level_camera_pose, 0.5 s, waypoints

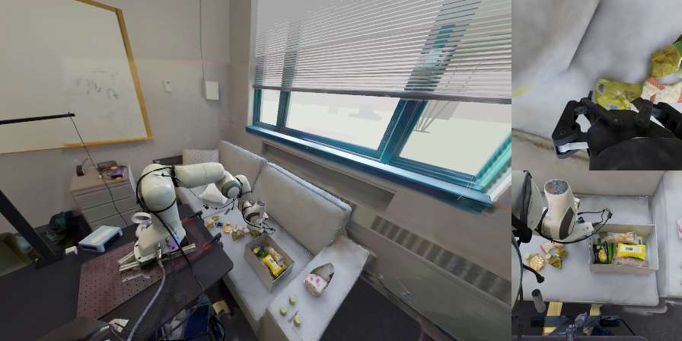R 60 1065 916, -8 100 4, -94 -9 34, 82. Camera 1075, 3 45 89, 100 -6 0
R515766479492600504406491534082

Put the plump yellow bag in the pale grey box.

R514766479490599503407489534082
